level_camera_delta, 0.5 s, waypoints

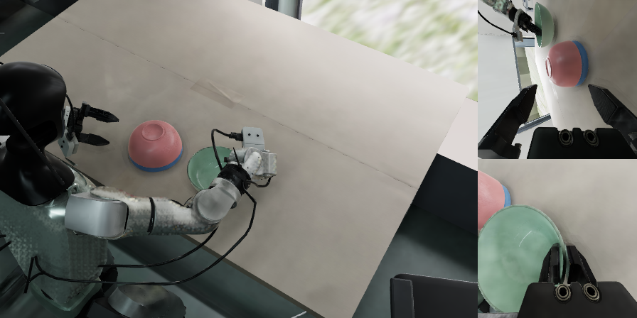R 0 991 717, -28 82 50, 96 26 11, 7. L -311 939 795, 90 43 3, -43 90 -3, 81. Camera 1022, 0 80 61, 100 0 0

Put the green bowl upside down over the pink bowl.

R483422519549504512493 L518458498432500496501
